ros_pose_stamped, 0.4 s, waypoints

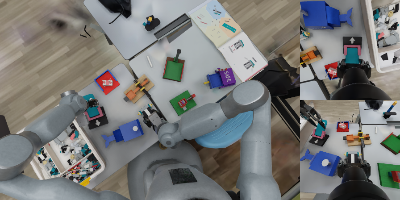R 349 85 30, 42 26 -87, 53 -85 0, 51. L 419 393 54, 12 3 -99, -25 97 0, 68. Camera 257 85 1165, 14 -2 -99, -10 -100 0
right_pose: {position: {x: 0.3491, y: 0.0851, z: 0.0298}, orientation: {x: -0.930, y: -0.266, z: -0.244, w: 0.070}}
right_gripper: {position: 0.0514}
left_pose: {position: {x: 0.4193, y: 0.3932, z: 0.0537}, orientation: {x: -0.126, y: 0.990, z: 0.006, w: 0.062}}
left_gripper: {position: 0.0681}

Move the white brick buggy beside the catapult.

right_pose: {position: {x: 0.3507, y: 0.0859, z: 0.0201}, orientation: {x: -0.930, y: -0.265, z: -0.244, w: 0.071}}
right_gripper: {position: 0.0103}
left_pose: {position: {x: 0.4193, y: 0.3933, z: 0.0537}, orientation: {x: -0.126, y: 0.990, z: 0.006, w: 0.062}}
left_gripper: {position: 0.0277}
